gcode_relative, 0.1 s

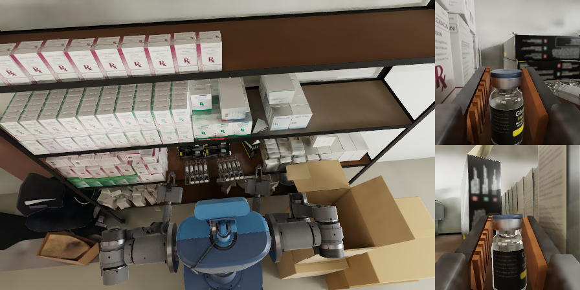R 456 -264 49, 90 -20 39, -20 -98 -2, 19. L 457 255 52, 96 -15 24, -15 -99 -1, 19. Camera -175 25 1278, 56 -4 -83, -9 -100 -1

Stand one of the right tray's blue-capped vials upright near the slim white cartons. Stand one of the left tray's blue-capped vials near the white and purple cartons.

T1 G91 G1 X0.2 Y0.1 Z-2.4 A0.0 B0.0 C0.0 S15.4
T2 G91 G1 X0.0 Y-0.3 Z-1.9 A0.0 B0.0 C0.0 S14.8
